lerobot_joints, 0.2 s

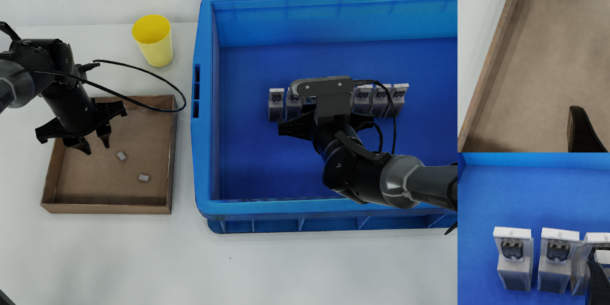R joints 43 106 -45 62 -33 -37, 384 -97 88, 83 8 -54, 9 -100 -1, 15. L joints -2 108 -69 -1 58 -24, 334 288 47, -4 1 -100, 39 -92 -3, 27. Camera -19 -1 715, 45 7 -89, 3 -100 -6
{"right_j1.pos": 42.9, "right_j2.pos": 106.2, "right_j3.pos": -44.7, "right_j4.pos": 62.4, "right_j5.pos": -33.5, "right_j6.pos": -37.5, "right_grip.pos": 15, "left_j1.pos": -2.1, "left_j2.pos": 107.8, "left_j3.pos": -68.7, "left_j4.pos": -1.4, "left_j5.pos": 57.7, "left_j6.pos": -24.5, "left_grip.pos": 27}

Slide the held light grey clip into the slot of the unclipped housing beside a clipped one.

{"right_j1.pos": 42.3, "right_j2.pos": 106.8, "right_j3.pos": -45.2, "right_j4.pos": 61.2, "right_j5.pos": -33.3, "right_j6.pos": -37.0, "right_grip.pos": 12, "left_j1.pos": -3.0, "left_j2.pos": 105.6, "left_j3.pos": -69.1, "left_j4.pos": -1.7, "left_j5.pos": 59.5, "left_j6.pos": -12.3, "left_grip.pos": 27}
